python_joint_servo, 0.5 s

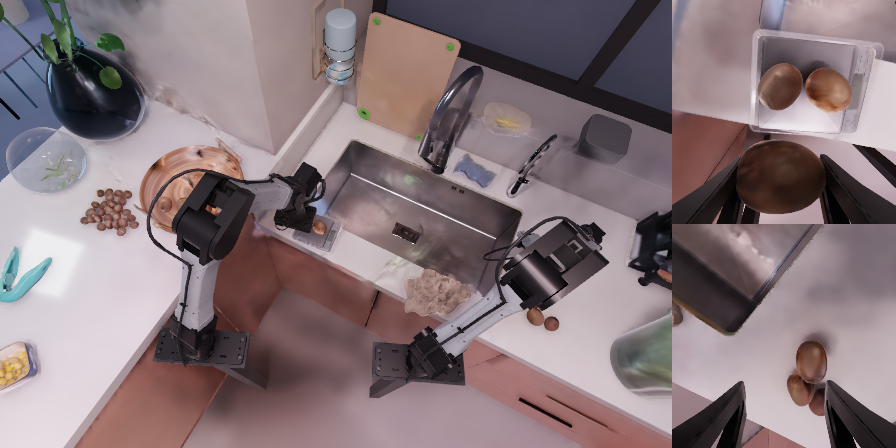R joints -52 123 77 -41 0 -70, 241 -560 120, 4 -5 -100, 30 -95 6, 55. L joints -28 120 71 -30 -3 -16, 359 69 113, 19 -4 -98, -20 -98 0, 50. Camera -141 -50 1094, 46 1 -89, 7 -100 2
right.servo_j([-0.912, 2.138, 1.350, -0.720, -0.007, -1.218])
right.gripper.move(0.055)
left.servo_j([-0.492, 2.103, 1.235, -0.520, -0.053, -0.282])
left.gripper.move(0.050)

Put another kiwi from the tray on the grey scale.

right.servo_j([-0.986, 2.281, 1.518, -0.795, 0.000, -1.296])
right.gripper.move(0.056)
left.servo_j([-0.508, 2.175, 1.226, -0.447, -0.041, -0.251])
left.gripper.move(0.048)
